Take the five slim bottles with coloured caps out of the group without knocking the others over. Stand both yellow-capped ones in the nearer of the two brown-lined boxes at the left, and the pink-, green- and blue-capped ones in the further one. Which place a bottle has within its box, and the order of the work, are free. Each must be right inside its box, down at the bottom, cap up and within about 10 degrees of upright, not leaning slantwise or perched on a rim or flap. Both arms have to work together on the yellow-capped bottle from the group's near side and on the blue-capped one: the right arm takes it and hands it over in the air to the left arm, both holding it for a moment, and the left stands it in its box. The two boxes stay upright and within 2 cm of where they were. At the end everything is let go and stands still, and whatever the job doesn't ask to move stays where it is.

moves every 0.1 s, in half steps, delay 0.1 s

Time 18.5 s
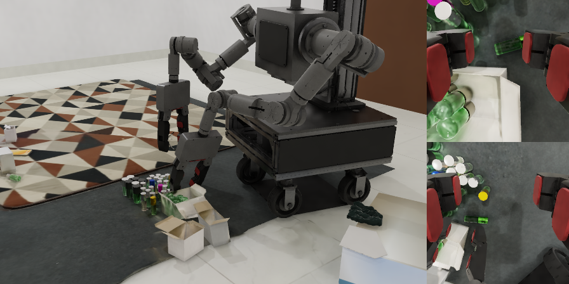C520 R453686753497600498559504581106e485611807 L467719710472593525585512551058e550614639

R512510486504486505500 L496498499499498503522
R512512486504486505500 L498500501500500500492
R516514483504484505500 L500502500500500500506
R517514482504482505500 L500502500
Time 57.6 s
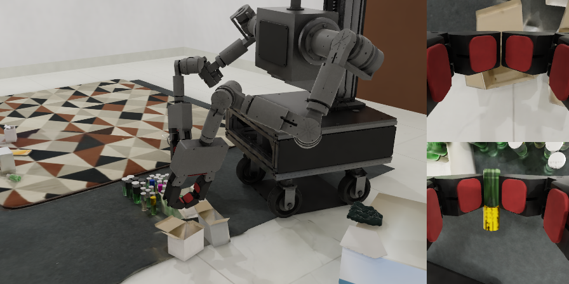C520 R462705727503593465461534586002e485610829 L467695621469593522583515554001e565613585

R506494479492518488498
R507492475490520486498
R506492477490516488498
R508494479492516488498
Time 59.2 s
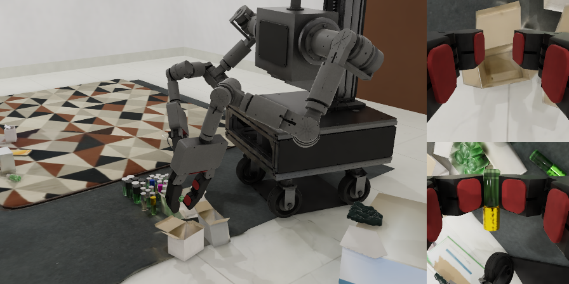C520 R467699710515579441522555580002e492617830 L468693622470593523580511559038e564612586

R505494484494512487498 L505482515505486494540
R505494482493512485498 L503478518506484494535
R505494482493512485498 L506478519506484494538
R505494484496510489498 L503480518506488494514
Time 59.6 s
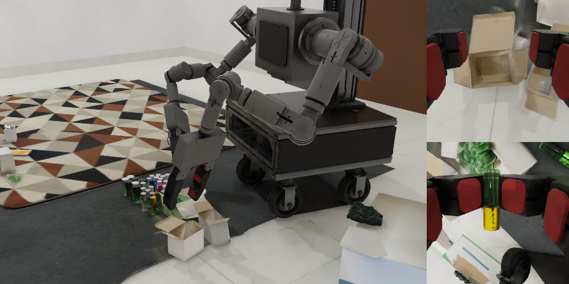C520 R468698706517575436534556575002e493619830 L469688626472593523574505568101e561612588

R505494484496510487498 L503482518506486494500
R505494482495512485498 L503480518506484494500
R504494480495512485498 L505480522506484492500
R505494484495510489498 L503484518505486494500
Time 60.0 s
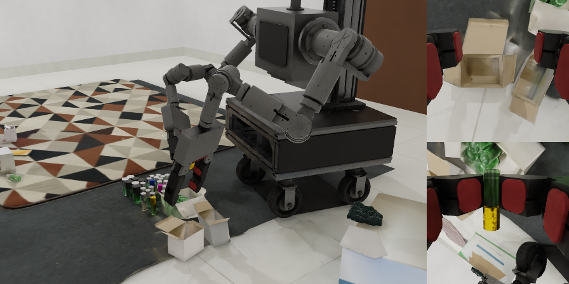C520 R469697703519571433546554570002e494620829 L469684630474593525566499575106e559611591

R505494484494510487498 L503484518505488494500
R507496481495510485498 L504482520504486492500
R506494479495510485498 L505480522506484492500
R504494484496508487498 L501484518505486494500
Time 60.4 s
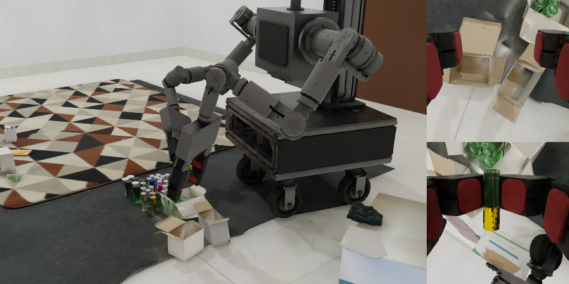C520 R471696700521567429556552565002e496621828 L470681634476594526558493581106e555610594

R504494484496510487498 L503486518505486494500
R505494482495510485498 L505484522505484494500
R505494482495510483498 L503482524506484492500
R505494484498508486498 L502486520505488494500
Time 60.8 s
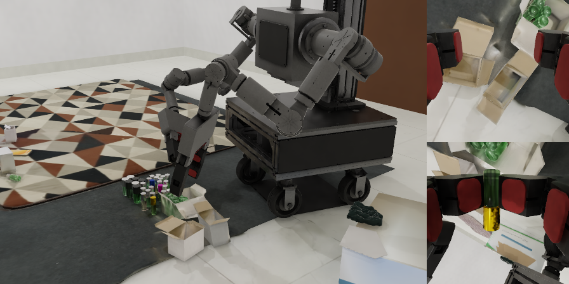C520 R471695696523562425566547559002e496622826 L471678638477594526548487587106e553609597

R505494484498508486498 L502486520505486494500
R505494484495510485498 L503486522504484492500
R505494482495510483498 L505486524506484492500
R504494484495508485498 L502486520505486494500
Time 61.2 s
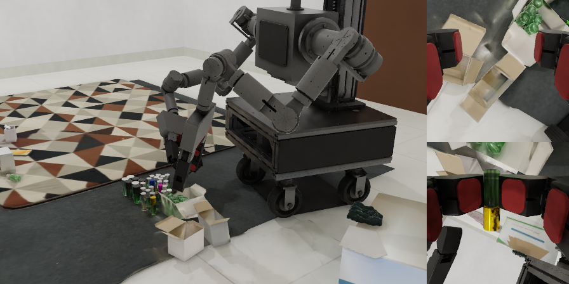C520 R472693693525557422574541553002e497622824 L472675643479594527537482591106e550608601

R505494484496506487498 L502488520504486492500
R505494482497508484498 L503488524504486492500
R506494479497510482498 L502486527504484492500
R505494484495508485498 L502488520505486494500
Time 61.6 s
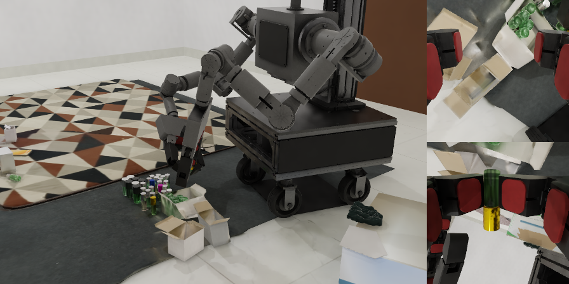C520 R473693689526552419581533548002e497623821 L472672648481594528526477594106e548607604

R505494484497506484498 L500488521505486494500e490488501
R505494482497506484498 L503490524504486492500e488486502
R506492479497508482498 L502488527504484492500
R505494484495506485498 L501490523504486492500
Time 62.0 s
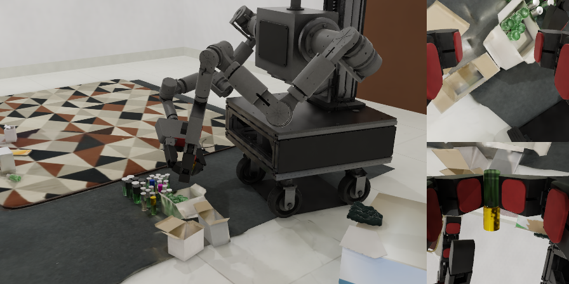C520 R474692686528547416587524543002e497623818 L472670652482594529515473595106e545605606

R505494484495506485498 L501492525504488492500
R505492482497506484498 L503492524504486492500e490486501
R505492482497506482498 L502490527504484492500e491486499
R505494484497506484498 L501490525502486493500
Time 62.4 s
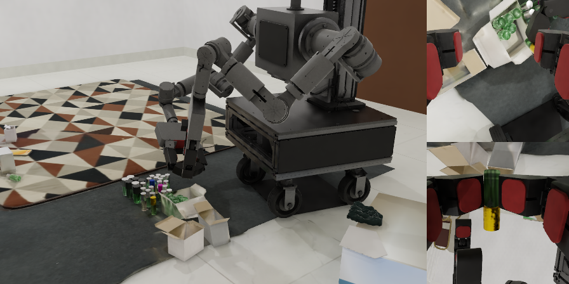C520 R475691683529542414591514538002e497623815 L473668658484594530503470595106e543603609

R504494484498506486498 L500492521503488495500
R504494486498504488498 L500494521503488495500
R505494488496504489498 L501496518503490495500e493486492
R503496489496504489498 L501496516503490495500e493484485
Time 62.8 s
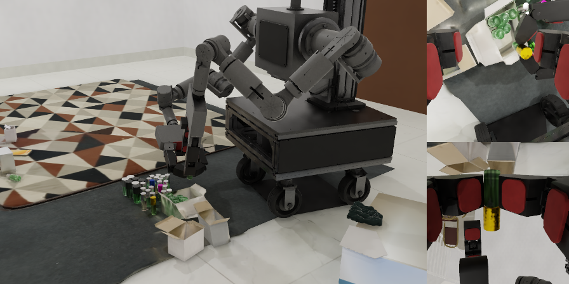C520 R476690680530537412594505534002e496622812 L473666662485594531493468595106e542601611

R503496489499502490498 L500496515503492495500
R503494489498502492498 L500496515501492496500
R502496493498502494498 L500496508501494497500
L500496508501496497500e498490486
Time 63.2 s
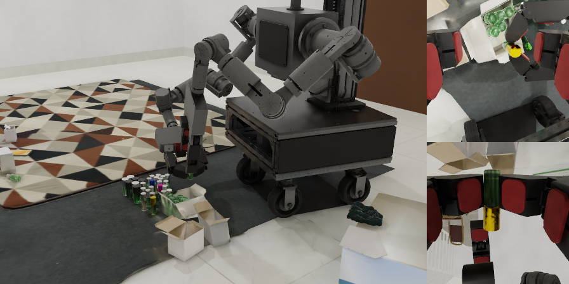C520 R476689678530534411595499532002e496621809 L473666665487594531487467593106e540599610

L501498510501494497500e497486482
L501498510501494497500
L500498508
L500498506501496497500
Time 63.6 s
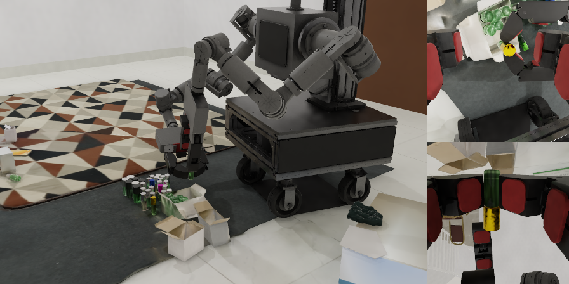C520 R477689678531534411595499532002e496621808 L474665667487594532483467593106e540597609

L500498506
L500498506499496498500e496486487
L500498506e497486482
L500498506502498499500
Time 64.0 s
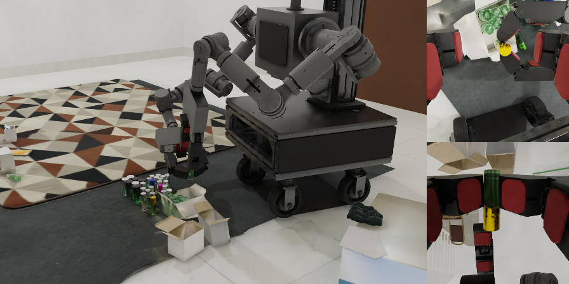C520 R477689678531534411595499532002e496621808 L473665669488594532480466592106e539596608

L499498504502496499500
L499498504
L502498506499498498500
L502500506501498497500e496486489
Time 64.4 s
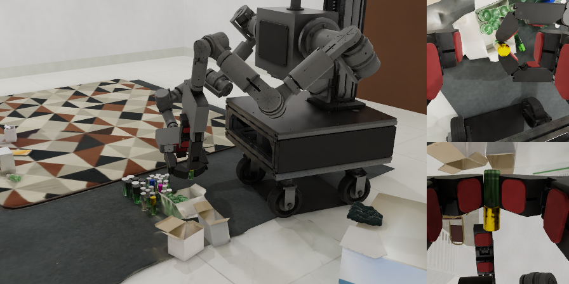C520 R477689678531534411595499532002e496621808 L473664669487594532478466591106e539595607

L500500506e497486484
L499498504501496497500
L499500504
L499498504
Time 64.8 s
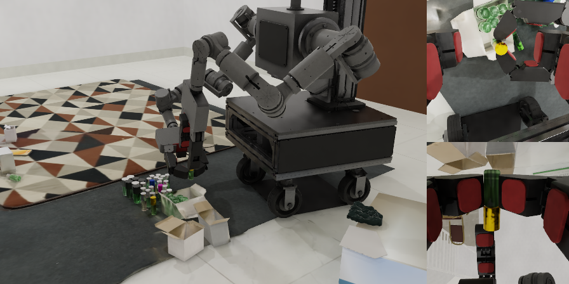C520 R477689678531534411595499532002e496621808 L473664670488594532476466591106e538593606

L501498504500498500500
hold
Le500492492
Le499492490
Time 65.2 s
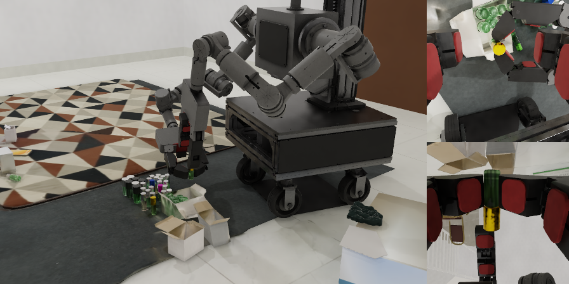C520 R477689678531534411595499532002e496621808 L473664671488594532475466590106e538593606

hold
hold
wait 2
L504508507500500500480
L510518514500500500480
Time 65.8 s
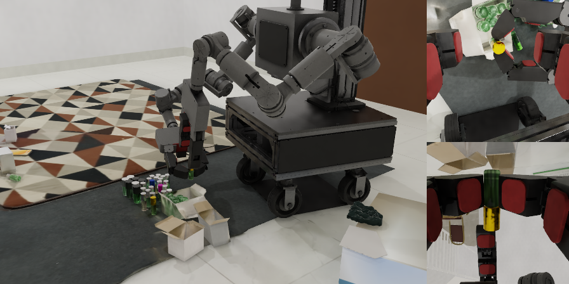C520 R477689678531534411595499532002e496621808 L474664672488594532475466590089e538593606

L513522515500500500514
L515522514
L510516512
L503520510500500500490e501502496
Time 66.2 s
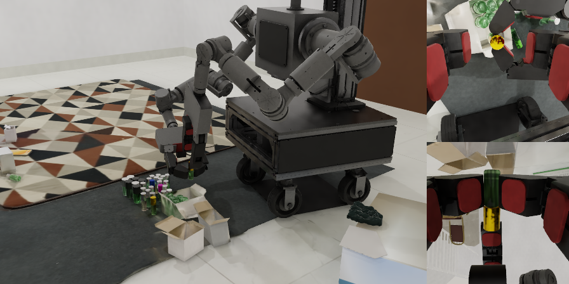C520 R477689678531534411595499532002e496621808 L476668675488594532475466590088e539595606

L499524509500500500483e501500497
L499522509500500500518
L499520509
L497514505500500500507
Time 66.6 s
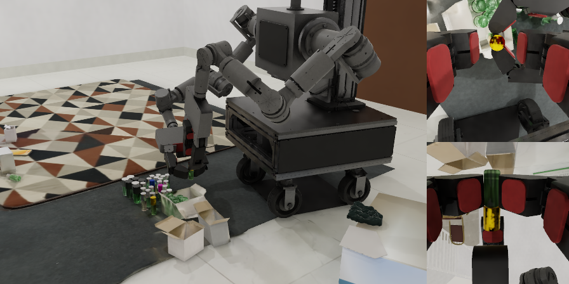C520 R477689678531534411595499532002e496621808 L476672676488594532474466590068e540597606

L497512505500500500491
L498514507500500500486
L498514507500500500519
L497514505
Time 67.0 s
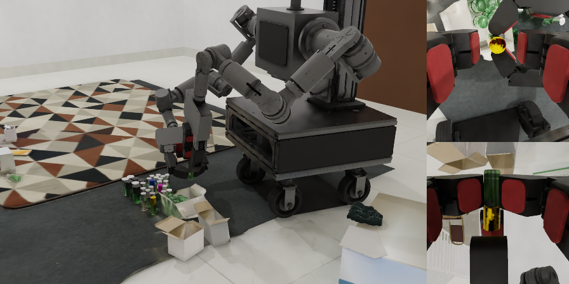C520 R477689678531534411595499532002e496621808 L475675677488594532474466590055e540598607

L499512504500500500509
L501508502
L499508503500500500489
L497508505
